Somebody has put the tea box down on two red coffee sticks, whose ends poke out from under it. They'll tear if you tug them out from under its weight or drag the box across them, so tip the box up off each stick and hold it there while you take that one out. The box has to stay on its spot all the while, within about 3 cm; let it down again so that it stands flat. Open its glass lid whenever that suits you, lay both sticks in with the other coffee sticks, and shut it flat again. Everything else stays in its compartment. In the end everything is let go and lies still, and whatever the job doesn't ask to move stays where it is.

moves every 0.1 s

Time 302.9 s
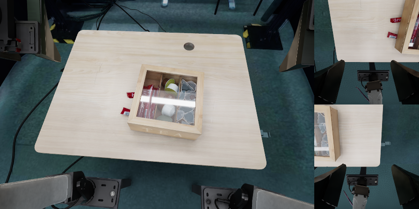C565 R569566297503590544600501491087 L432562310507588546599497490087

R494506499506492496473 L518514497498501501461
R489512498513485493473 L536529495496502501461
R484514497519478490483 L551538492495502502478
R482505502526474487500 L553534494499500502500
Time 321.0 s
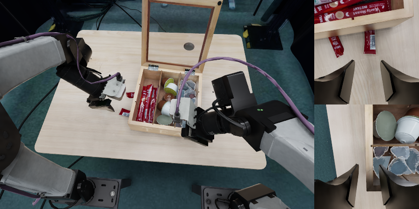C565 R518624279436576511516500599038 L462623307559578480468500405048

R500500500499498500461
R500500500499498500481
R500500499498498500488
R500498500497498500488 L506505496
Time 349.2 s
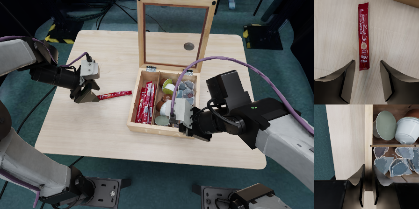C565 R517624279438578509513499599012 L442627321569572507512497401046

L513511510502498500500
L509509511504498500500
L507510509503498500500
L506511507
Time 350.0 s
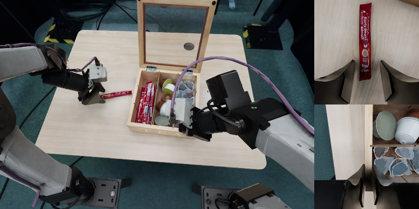C565 R517624279438578509513499599012 L445633322568573508514498401046

L504507505
L503504505
L504501505
L504501505
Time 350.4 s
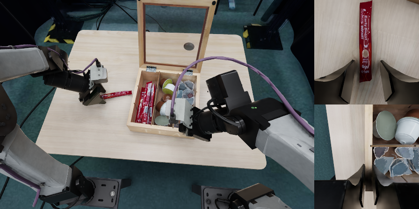C565 R517624279438578509513499599012 L445634322568573508514498401046

L504501505
L504501504
L503500503
L503500502
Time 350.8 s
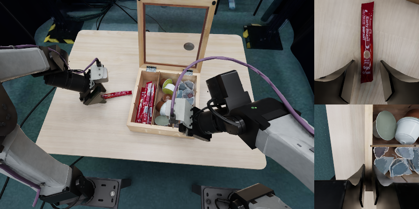C565 R517624279438578509513499599012 L445634323568573509515499401046

L502500502
L502500501
hold
hold
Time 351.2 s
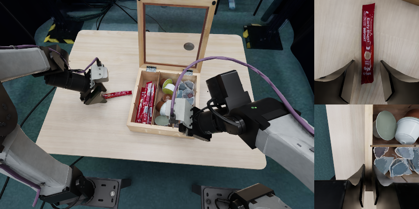C565 R517624279438578509513499599012 L446634324569572510515499401046

hold
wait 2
L500503500
L500506500
L500506500
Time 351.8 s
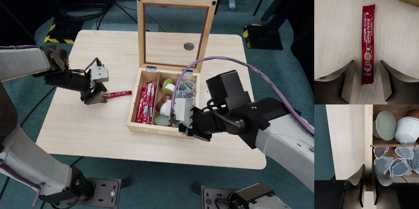C565 R517624279438578509513499599012 L446634324569572510515499401046

L499506500
L499506499
L498506498
L499506498
L499506498
L498506498
L498506498
L498506498
L498506498
L498506498
L498506498
L498506498
L498505498499501501460
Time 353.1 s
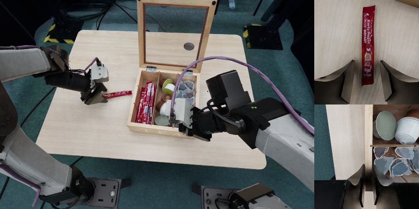C565 R517624279438578509513499599012 L447634324570571510515499401038

L498504498499501501460
L497504500500501502472
L496504501500501502486
L496494500500501502486
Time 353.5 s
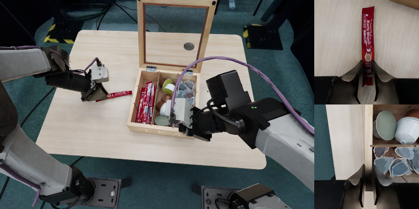C565 R517624279438578509513499599012 L447634323570570510515499401015

L496485500500501502486
L496464500
L496444500
L496424501
L497412499
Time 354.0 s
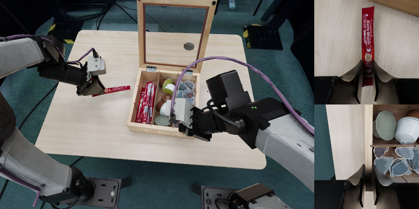C565 R517624279438578509513499599012 L446627325569571509515499401015

L499419493
L500432488
L501454485496500500490
L501469485497500500490
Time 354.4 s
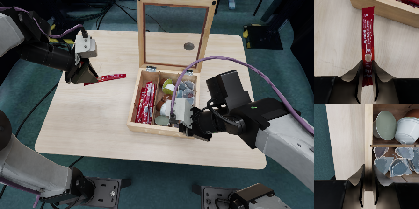C565 R517624279438578509513499599012 L446609326569572510515500401015

L500477487
L499477491
L498478493
L498477494
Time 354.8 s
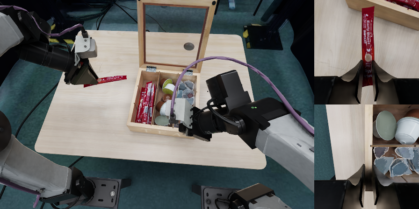C565 R517624279438578509513499599012 L447608325569572508514497401015

L498480496
L498486497
L498495497
L498501498
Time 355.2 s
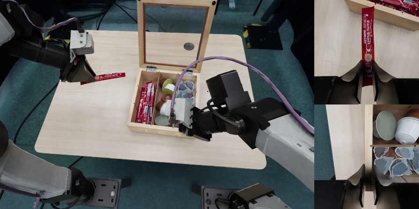C565 R517624279438578509513499599012 L447603324569572509514500401015

L499502500
L499502501
L499502502
L499502502
L499501502
L499501502
L499501502
L499501501
L499502501
R500500500500500500524 L499502501
R500500500500500500524 L499502501
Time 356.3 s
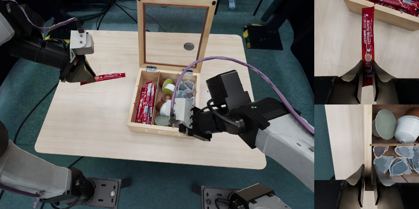C565 R518625280439579509514499599024 L447603323569572509514499401015

R499499499500500501520 L499502501
R497497498
R497497498
R497497498
R497497498
R497478498 L510491496500491500490
R497460498 L521481491500481499490
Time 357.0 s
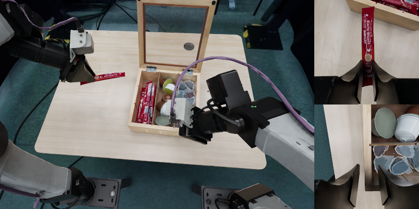C565 R518625280440579509515499599035 L446603324569572510515499401015

R503449512500502506500 L529478486500474499490
R510448526499504510500 L534475486501470499490
R518458537495507516500 L534483490501467498490
R517466540492505520500 L532492493499464497490
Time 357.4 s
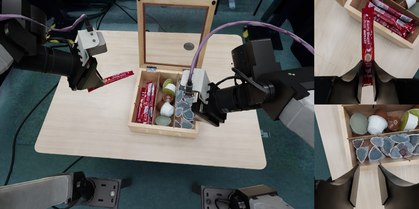C565 R525610292437575518527500596035 L457597316563573527540499409015

R515468542492504523500 L532498495499461497490
R512463545494504526500 L532497497501459497490
R511460546495504527500 L531497498503457497490
R511460547495505528500 L529496500504456497490
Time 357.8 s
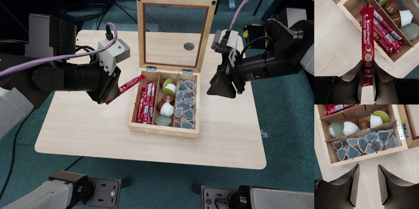C565 R536602310426564522537512592035 L468599309550576541566498424015

R511460547495506528500 L527497501505455496490
R511459547494506528500 L525499502506455496490
R510459548494507528500 L524503501507454495490
R510459548493507528500 L523505501508454495490
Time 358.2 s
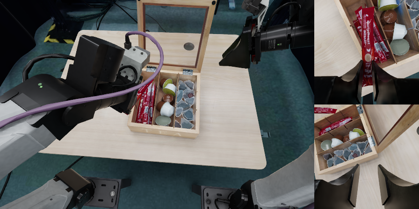C565 R545593329418549529543521588035 L479602304532578554586500449015

R503462547492506526500 L519506503508457494490
R498463548492505524500 L515509506508461495490
R488469542492503519500 L506514512508471495490
R482474537492501516500 L502517515508480494490
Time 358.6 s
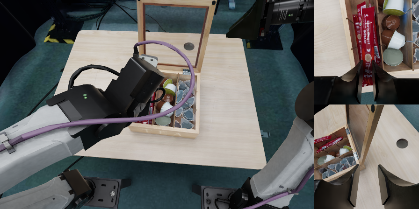C565 R549586345415539534546526585035 L483607301516578561596503472015

R479481526492499513500 L501521517508486494490
R478486517493498511500 L503524516508491495490
R478493505492497510500 L505521516508493495490
R481495498493497509500 L506518517508494494490
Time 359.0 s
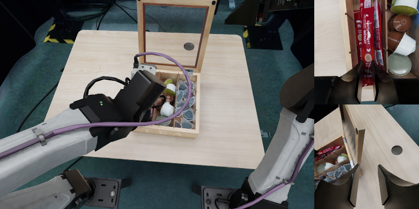C565 R548581354414536536547530583035 L482617303511577562598503478015

R484496497495497509500 L506511517508494494490
R485497497496496508500 L505508516508495494490
R485497497497496508500 L504503512507495495490
R485497498497496507500 L502502508506496496490
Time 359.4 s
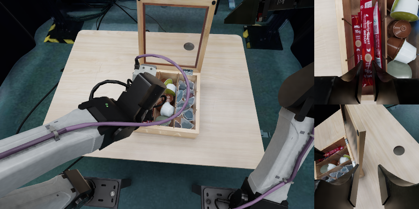C565 R547581354413535535546533582035 L484620305513575565598501480015

R487498498498496506500 L501501506505496497490
R490499498498497505500 L500501505504496497490
R495499498499499503500 L500500505504496497490
R499498499 L500500505504496497490
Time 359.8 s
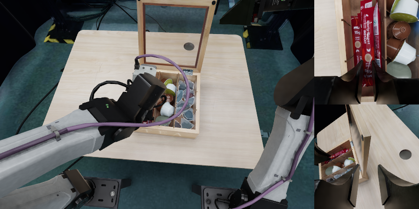C565 R543582353410532531542539582035 L484620306513574566598500480015

L499500505504496498490
R502493501503500499500 L499499504503497498490
R501493501504500499500 L500499502
R502493501504500499500 L501498501
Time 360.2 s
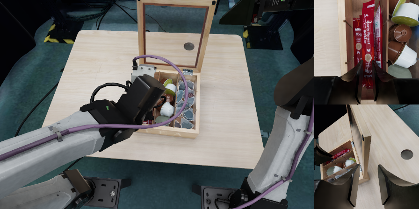C565 R543581353410531531542539582035 L483620306512572568599499483015

R502498501 L501498501
R501498500
R501498500
R502498500
R501498500
hold
L500499500500500500516
L500499500500500500516
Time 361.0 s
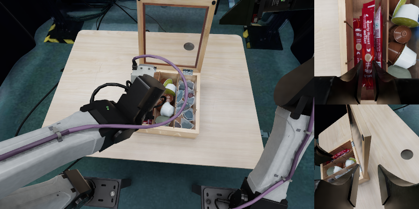C565 R543581353410531531542539582035 L483620307512572568599499484017

L500499500500500500514
hold
hold
hold
L499482497
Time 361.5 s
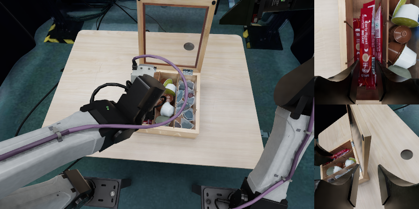C565 R543581353410531531542539582035 L483620306512572568599499484030

L499465493
L492452492500501501500
L487446491499503501500
L471463489495507503500
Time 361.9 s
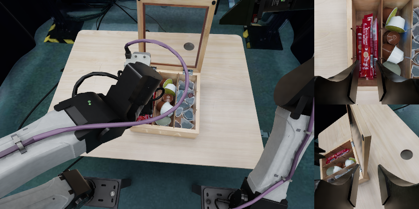C565 R543581353410531531542538582035 L482606306514569571599496484030

L459481488492511506500
L461494488490513507500
L466497486490518506500
L468497486489521505500
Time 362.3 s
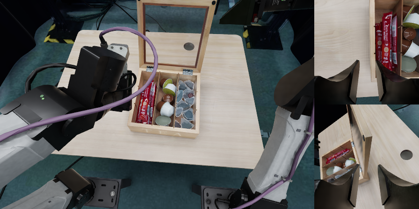C565 R543581353410531531542538583035 L470602306513573568598499482030

L477496488491519504500
L479493488492520503500
L482490489493522502500
L484488491495518500500
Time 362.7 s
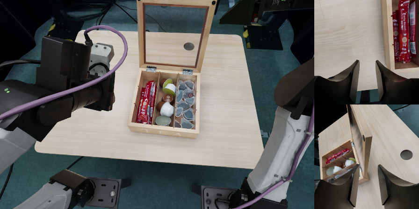C565 R543581353410531531542538583035 L456602306515579559596502473030

L488488491496518500500
L492489490496518499500
L491489492496517499500
L492489493496515499500
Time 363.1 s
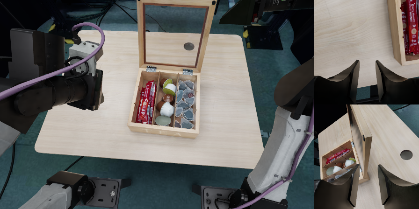C565 R543581353410531531542538583035 L450600305519581556594502465030

L498491493496515498500
L501494493496513498500
L501496493496512498500
L501496494496511498500
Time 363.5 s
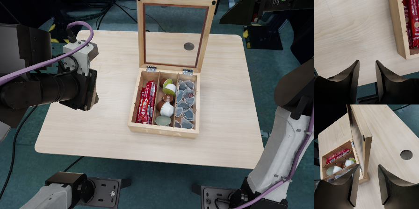C565 R543581353410531531542538583035 L447599305522582553591502460030

L500495495496510498500
L500494496497510498500
L503495496497509497500
L505496496498508497500
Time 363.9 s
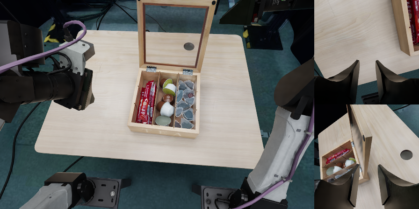C565 R543581353410531531542538583035 L445598304522583551590502457030

L508496496498507496500
L508496496498507496500
L508496496498506496500
L507496497498506497500
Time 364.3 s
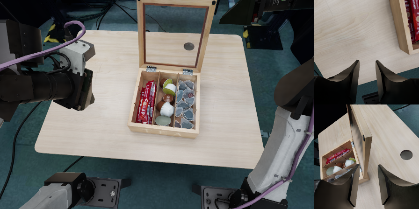C565 R543581353410531531542538583035 L446598304525583550589501454030

L506497497498505497500
L504499498499503498500
L503500498
hold
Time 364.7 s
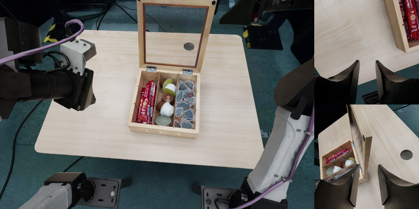C565 R543581353410531531542538583035 L447597304528583548587499451030

hold
hold
hold
R494501503500500499517
